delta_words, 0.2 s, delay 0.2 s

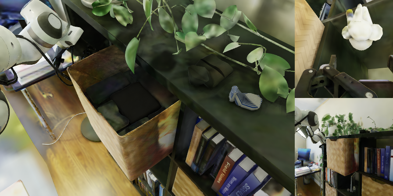R -197 632 720, 59 81 2, -18 10 98, 87. Camera 778, 0 76 65, 100 0 0

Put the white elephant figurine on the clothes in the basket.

R right 14 down 29 away 10 tipaway 0 open 1
